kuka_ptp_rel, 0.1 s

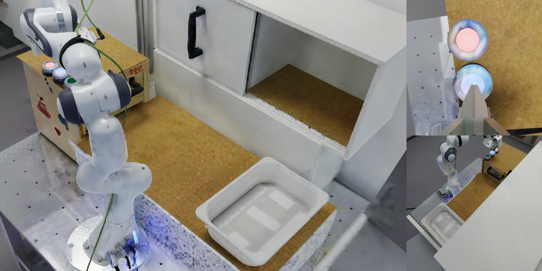R joints 45 -9 24 -101 7 101 30, 520 -157 310, 18 -1 -98, -9 -100 -1, 0. Camera -920 620 1294, 49 -58 -65, -73 -68 5

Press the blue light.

PTP_REL {A1 -0.08, A2 -0.05, A3 0.10, A4 -0.06, A5 0.03, A6 0.02, A7 0.00}
